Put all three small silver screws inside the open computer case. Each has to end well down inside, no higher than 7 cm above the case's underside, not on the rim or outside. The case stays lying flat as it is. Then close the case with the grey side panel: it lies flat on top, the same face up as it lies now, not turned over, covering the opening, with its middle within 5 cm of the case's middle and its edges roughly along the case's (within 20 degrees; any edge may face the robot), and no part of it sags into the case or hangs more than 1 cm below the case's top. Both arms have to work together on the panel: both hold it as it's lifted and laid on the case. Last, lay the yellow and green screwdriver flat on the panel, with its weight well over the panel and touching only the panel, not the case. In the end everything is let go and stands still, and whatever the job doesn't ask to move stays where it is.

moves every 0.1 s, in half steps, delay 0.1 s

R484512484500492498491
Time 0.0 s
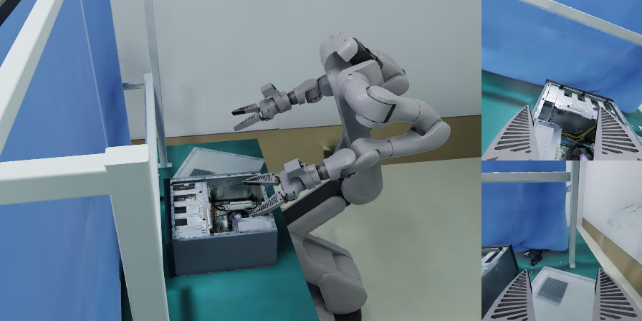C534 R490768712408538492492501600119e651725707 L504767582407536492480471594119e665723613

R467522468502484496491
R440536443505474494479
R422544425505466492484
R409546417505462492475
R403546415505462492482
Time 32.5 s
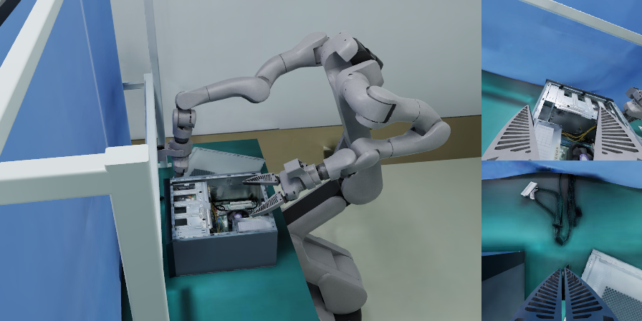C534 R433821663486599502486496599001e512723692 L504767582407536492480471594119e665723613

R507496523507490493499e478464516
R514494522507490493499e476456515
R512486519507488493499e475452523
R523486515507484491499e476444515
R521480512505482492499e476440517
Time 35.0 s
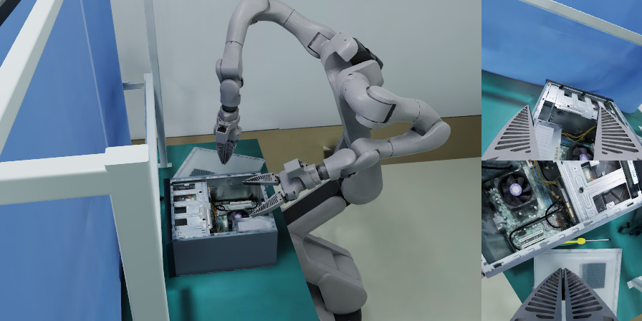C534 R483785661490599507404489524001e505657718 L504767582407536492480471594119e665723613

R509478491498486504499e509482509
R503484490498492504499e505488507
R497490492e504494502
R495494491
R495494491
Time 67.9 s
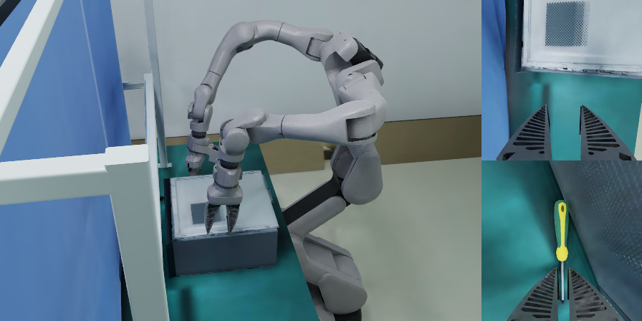C534 R451822661489598485475482405017e502686728 L482768544485599497597515520058e572653532

R500524496
R498520496
R498520496
R498512496
R500502496
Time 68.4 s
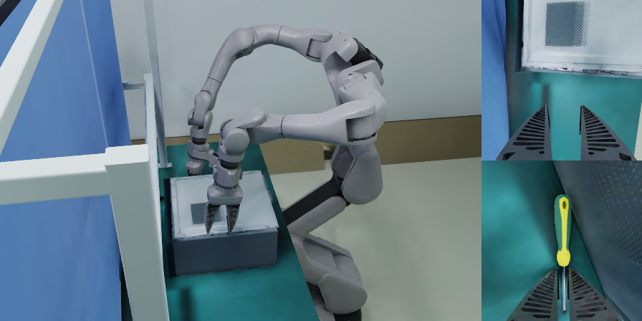C534 R451828660489598485475483405017e501690726 L482768544486599497597515520058e572653532

R500498496500500500483
R500498496500500500483
R500498496500500500495
R500498498500500500495
R500498498500500500495
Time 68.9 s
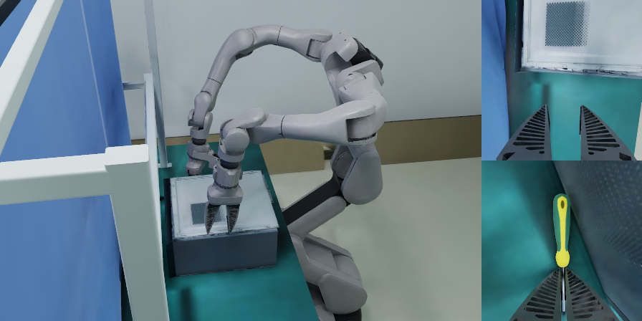C534 R451828660489598485475483405005e501690726 L482768544486599497597515520058e572653532

R502484500
R502468502
R498446504
R497434506
R495454506
R492480503
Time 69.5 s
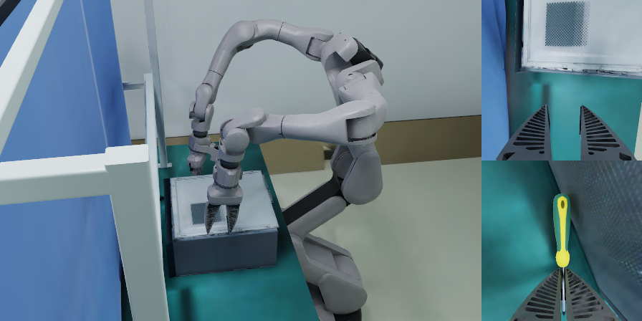C534 R453819661489598485476483404005e502684728 L482768544486599497597515520058e572653532

R496494502
R496496502
R496496502
R496498502
R496498502
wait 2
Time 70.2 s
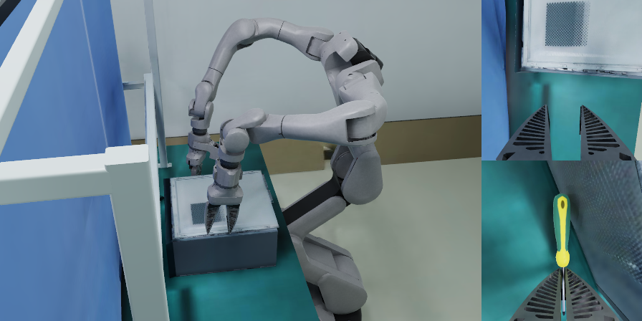C534 R452818661489598485475483405005e502682729 L482768544486599497597515520058e572653532

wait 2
R504478504
R505454507
R507420509
R509396509
R509378509
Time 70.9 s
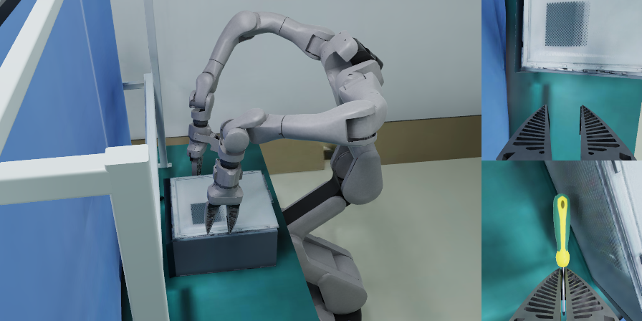C534 R454807662489598486475483405005e504675732 L482768544486599497597515520058e572653532

R509370509
R516382480
R524396450
R529436421e502452460
R531470405e491470439
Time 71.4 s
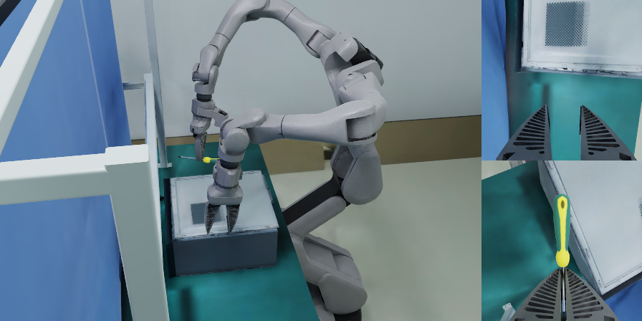C534 R459780658490598485474483405005e509659735 L482768544486599497597515520058e572653532

R534492395
R536502397
R537510400
R537512400
R531522421
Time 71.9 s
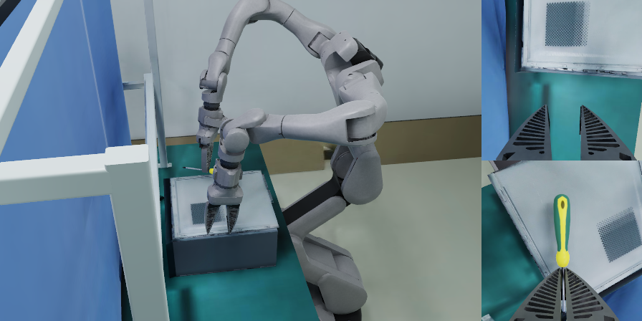C534 R467777632488598485475482405005e505657718 L482768544486599497597515520058e572653532

R524532444
R513540471
R508544487
R505530494
R502514498
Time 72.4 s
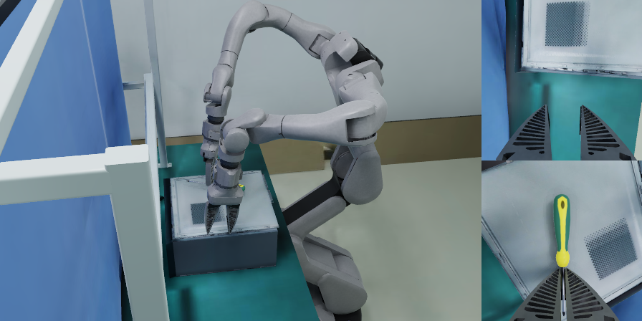C534 R471784622489598485475483405005e503661708 L482768544486599497597515520058e572653532

R500506498
R500504500
R502504500e502494498
R500504498
R502500498
hold
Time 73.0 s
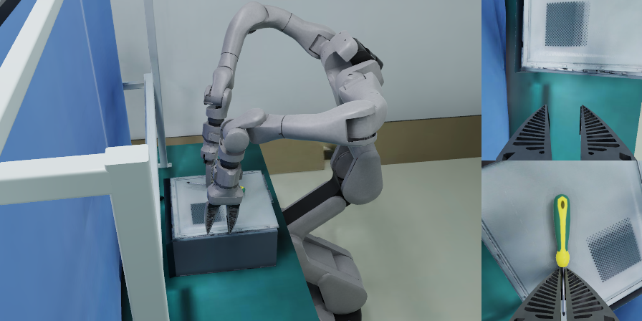C534 R470785623489598485475483405005e503662708 L482768544486599497597515520058e572653532

hold
R502502498
R502506498
R500508500
R500508502
R500510504
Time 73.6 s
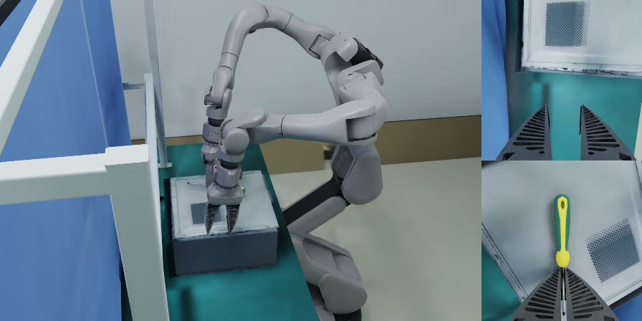C534 R471785622489598485475483405005e503662707 L482768544486599497597515520058e572653532

R502510502
R500508502
R500508502
R500508504
R500510504
R500510504
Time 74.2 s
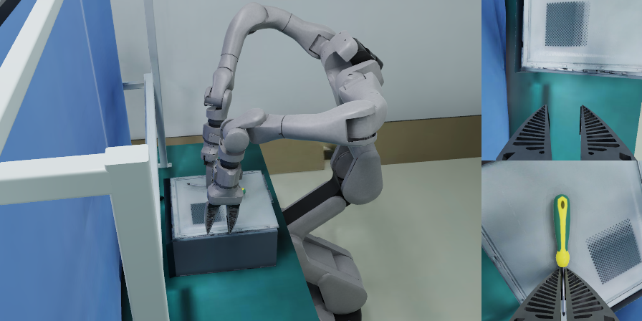C534 R471786622489598485475482405005e503662707 L482768544486599497597515520058e572653532

R500510504
R498508504
R498508504
R500500500
hold
R500500502
R500498502
hold
R500498502500500500514
R498498500500500500512
R498498500500500500509
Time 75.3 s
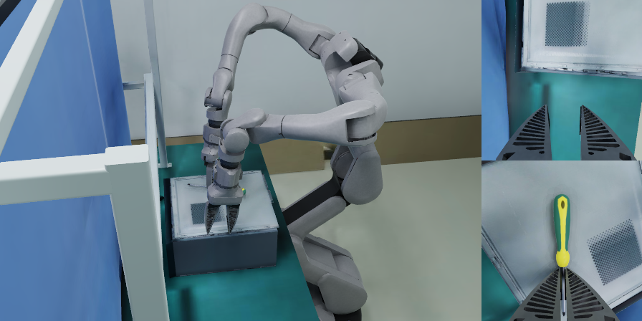C534 R471787622489598485475483405010e503662707 L482768544486599497597515520058e572653532

hold
hold
hold
R504480502
R506460505
R505440509500500500516
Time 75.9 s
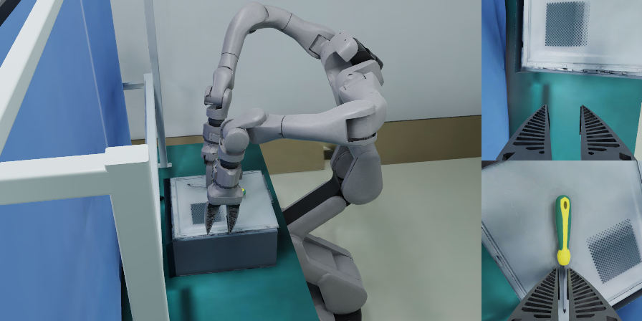C534 R471784622489598485475483405015e504661708 L482768544486599497597515520058e572653532

R507428511500500500516
R507420511498500500528
R507416511498500502521
R505434509500500502519
R503452506500500500511
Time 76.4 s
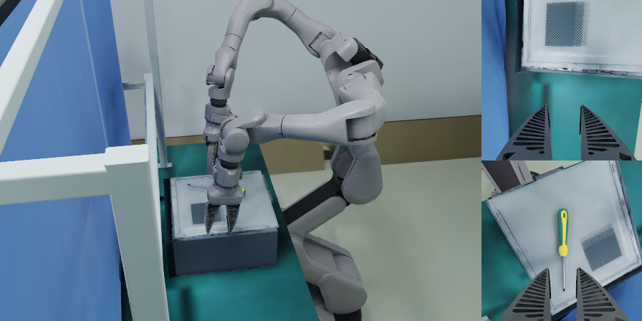C534 R473767625489598485475483405051e507651713 L482768544486599497597515520058e572653532

R502476504500500500506
R500492500
hold
hold
hold
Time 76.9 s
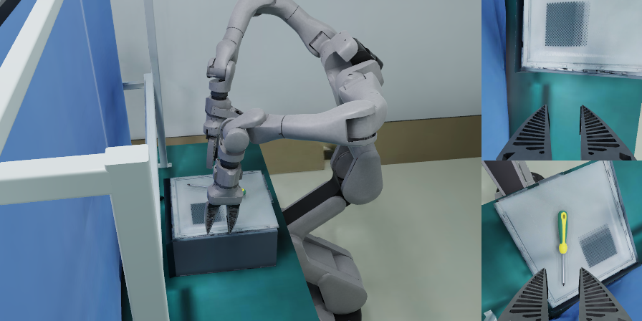C534 R474762626489598485476483405059e509648715 L482768544486599497597515520058e572653532

hold
hold
hold
hold
hold
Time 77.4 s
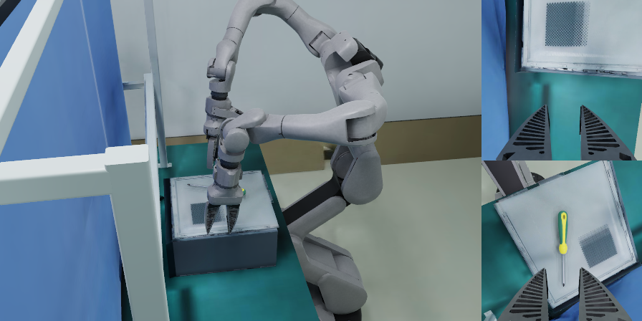C534 R474762626489598485475483405059e509648715 L482768544486599497597515520058e572653532

hold
hold
hold
hold
hold
